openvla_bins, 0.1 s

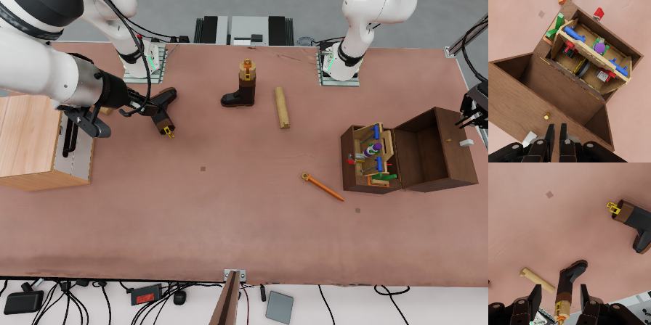R -260 -163 605, 32 -2 95, -79 -56 25, 49. L 657 -118 642, 5 35 93, -50 -80 33, 11. Camera 936, 0 -32 -95

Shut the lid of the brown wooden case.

128 128 128 128 128 128 144 137 130 129 130 134 141 30
